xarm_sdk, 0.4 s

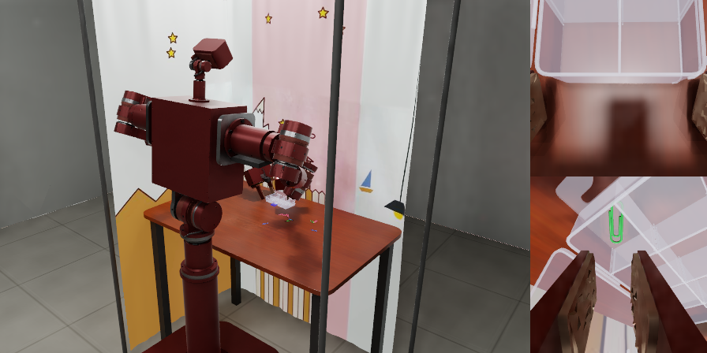R 561 30 47, 34 28 -90, -71 71 -4, 14. L 559 160 21, -2 -53 -85, -100 9 -3, 64. Camera -1024 -1142 861, 72 60 -34, 64 -77 0
right.set_servo_cartesian([560.6, 30.0, 46.8, -177.3, 25.9, -133.9])
right.set_gripper_position(166)
left.set_servo_cartesian([559.1, 160.4, 21.0, -177.9, -32.0, -96.2])
left.set_gripper_position(734)

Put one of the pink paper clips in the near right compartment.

right.set_servo_cartesian([507.2, -5.1, 47.1, -178.5, 25.8, -136.9])
right.set_gripper_position(165)
left.set_servo_cartesian([558.8, 160.2, 20.9, -177.9, -32.0, -96.2])
left.set_gripper_position(588)
